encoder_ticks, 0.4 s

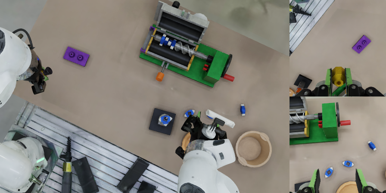R joints 32 -32 8 -150 -33 144 64, 409 -142 232, 64 1 -77, 0 -100 -1, 58. L joints 0 -44 -6 -129 -5 85 -139, 303 356 344, 0 0 -100, 72 70 0, 23. Camera 275 16 1325, 10 5 -99, 44 -90 0
2411,1680,2140,345,1668,3690,2775,58,2042,1542,1984,581,1997,3019,462,23

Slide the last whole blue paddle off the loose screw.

2480,1632,2122,295,1685,3761,2689,57,2042,1542,1984,581,1997,3019,462,0
